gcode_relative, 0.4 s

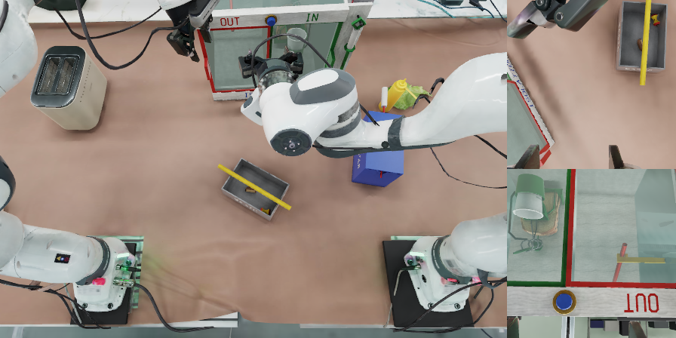R 485 5 418, 92 9 -39, -9 100 1, 83. L 478 170 433, -7 -16 -98, -90 44 0, 55. Camera -50 34 1037, 33 1 -94, -1 -100 -1

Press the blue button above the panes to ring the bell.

T1 G91 G1 X-2.2 Y0.0 Z0.9 A-0.3 B0.0 C-0.2 S83.5
T2 G91 G1 X0.0 Y0.0 Z0.0 A0.0 B0.0 C0.0 S55.2
